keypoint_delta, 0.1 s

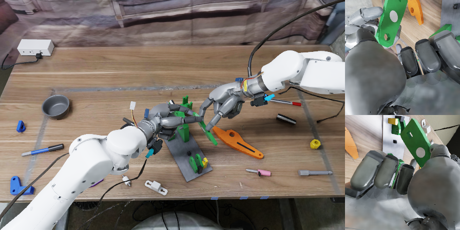R 101 681 434, -43 61 -67, 23 -65 -73, 36, tips -44 -139 236, -43 -189 237, -14 -141 137, 7 -140 130, 21 -146 122. L 64 661 443, 93 37 -2, -25 65 72, 55, tips -66 139 221, -66 206 221, -25 149 131, -6 151 126, 10 156 118. Camera 877, 0 82 57, 100 0 0

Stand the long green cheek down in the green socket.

R500500500508477473491523526t500500500i500500500 L504502500511471470491524529t505510498i505487499
